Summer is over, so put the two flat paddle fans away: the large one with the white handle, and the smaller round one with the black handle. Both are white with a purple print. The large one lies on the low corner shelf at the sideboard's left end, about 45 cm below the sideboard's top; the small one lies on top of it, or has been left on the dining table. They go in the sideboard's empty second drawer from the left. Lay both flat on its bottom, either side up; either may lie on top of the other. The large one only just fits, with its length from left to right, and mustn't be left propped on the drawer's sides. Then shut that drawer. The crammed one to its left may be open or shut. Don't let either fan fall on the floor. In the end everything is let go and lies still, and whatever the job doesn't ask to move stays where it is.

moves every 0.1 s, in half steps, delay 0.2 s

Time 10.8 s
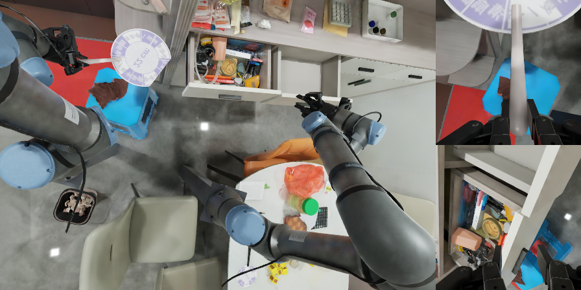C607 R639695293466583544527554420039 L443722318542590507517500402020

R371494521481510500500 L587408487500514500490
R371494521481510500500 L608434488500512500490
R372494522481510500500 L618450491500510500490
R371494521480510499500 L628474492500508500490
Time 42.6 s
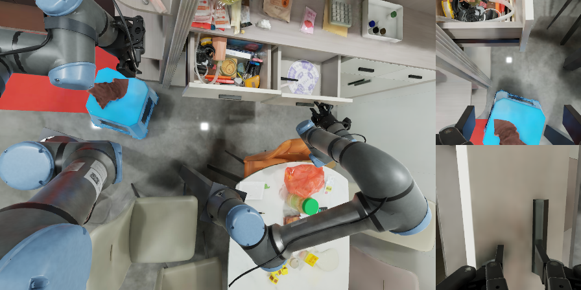C607 R697729296500571570500570429035 L490688313542591500501500400088

R498502560
R497502585
R497502592
R497502599
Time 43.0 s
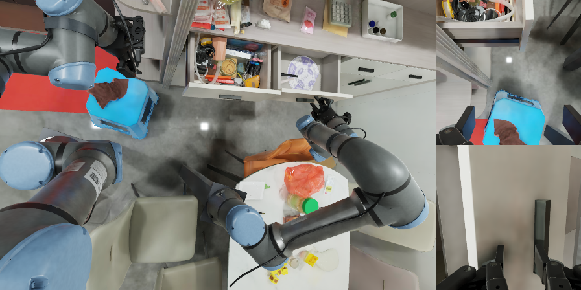C607 R697729305500571570500570429034 L490688313542591500501500400088

R497502599
R497502599
R499502598
R499502598
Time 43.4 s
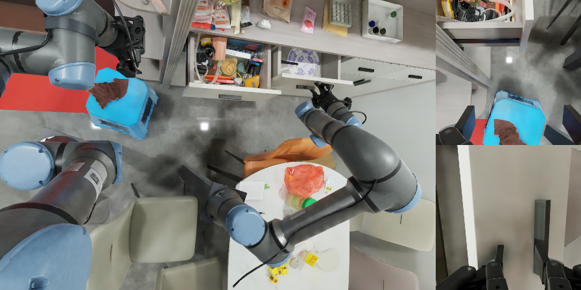C607 R697729321500571570500570429034 L490688313542591500501500400088

R499502598
R497502595
R498502589
R497502566
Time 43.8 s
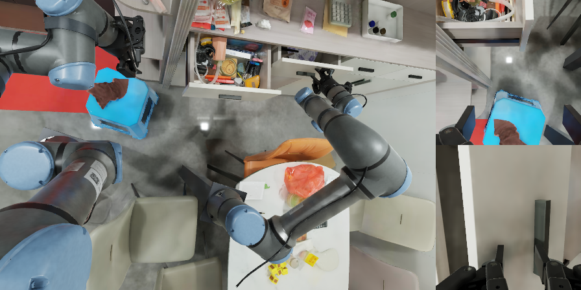C607 R697729339500571570500570429034 L490688313542591500501500400088

R499502546
R498504527
R499504524
R497504514
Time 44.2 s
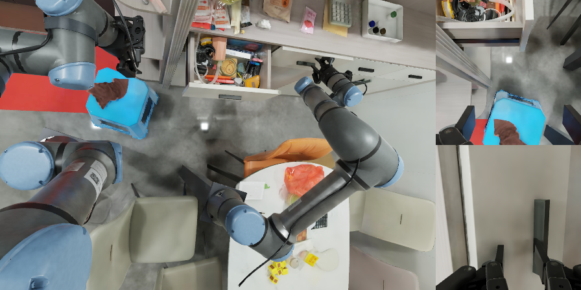C607 R697729351500571570500570429034 L490688313542591500501500400088

R497502507
hold
hold
R499496484
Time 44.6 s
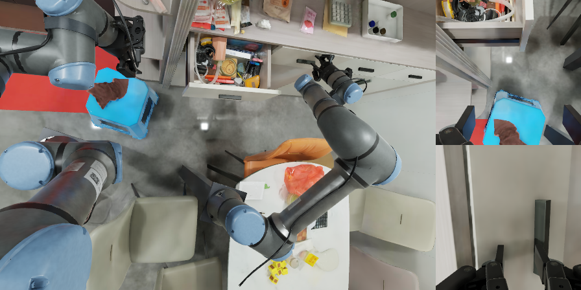C607 R697729353500571570500570429034 L490688313542591500501500400088

R498492468
R501470445502500499518
R503450434502500499518
R503436427502500499540
R502432430500500500527
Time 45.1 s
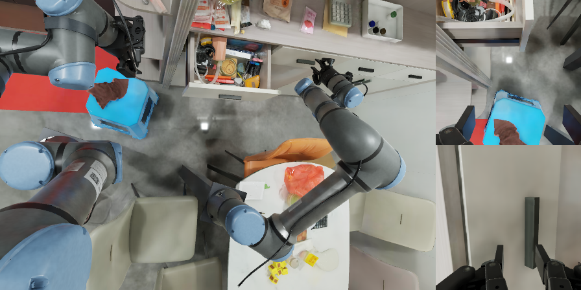C607 R696726345500571570500570429049 L490688313542591500501500400088

R502444444500500500534
R502456458500500500522
R503478479502500499510
R501490490
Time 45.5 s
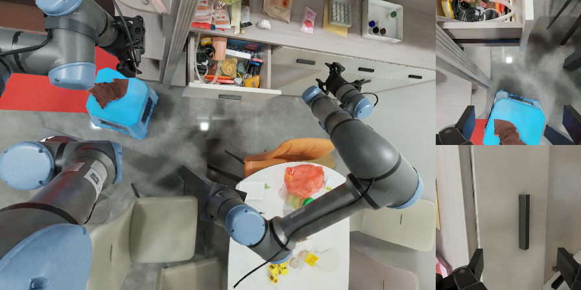C607 R697716335500571570500570429082 L490688313542591500501500400088

R502496499
hold
hold
hold
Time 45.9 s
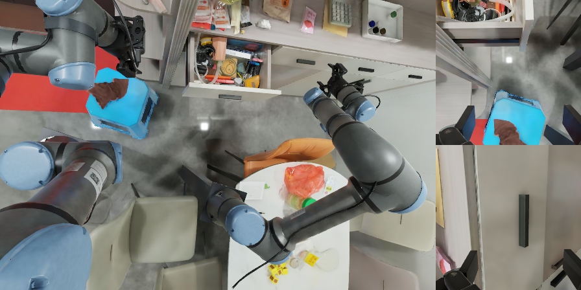C607 R697714333500571571500571429087 L490688313542591500501500400088

hold
hold
hold
hold
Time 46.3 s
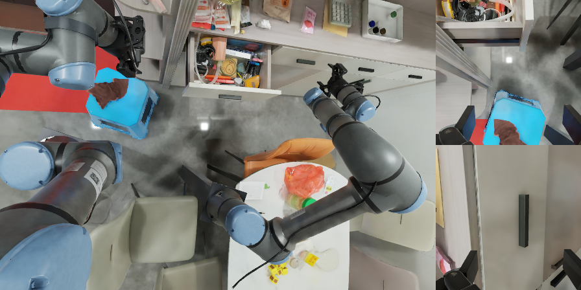C607 R697714333500571571500571429087 L490688313542591500501500400088

hold
hold
hold
hold
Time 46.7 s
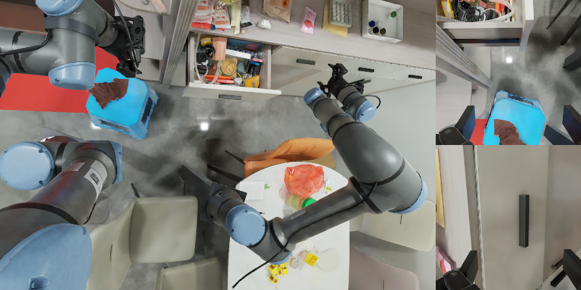C607 R697714333500571571500571429087 L490688313542591500501500400088

hold
hold
hold
hold
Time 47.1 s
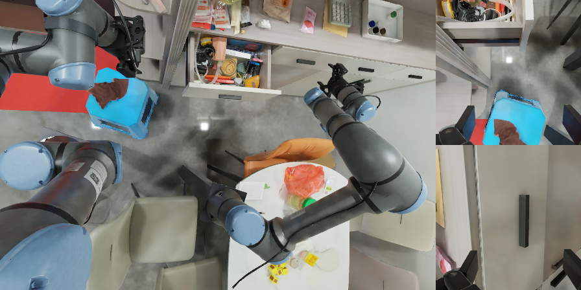C607 R697714333500571571500571429087 L490688313542591500501500400088

done
